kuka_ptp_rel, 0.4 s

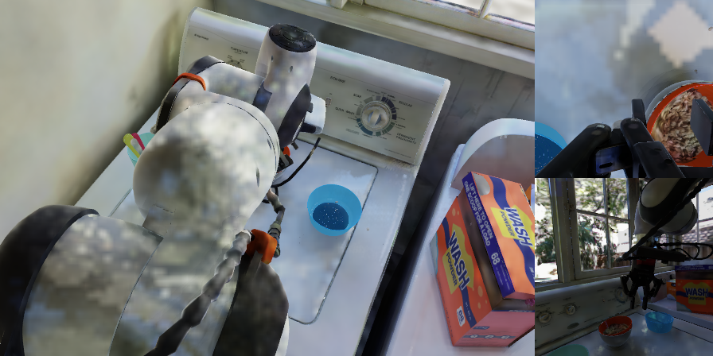R joints -13 22 24 -104 1 129 34, 645 136 161, 4 18 -98, 43 89 18, 34. Camera 112 -155 908, 54 28 -79, 46 -89 0

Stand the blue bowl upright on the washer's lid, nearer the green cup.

PTP_REL {A1 3.31, A2 4.94, A3 -4.31, A4 6.17, A5 -13.50, A6 -4.48, A7 -9.69}
GRIP(33.7)
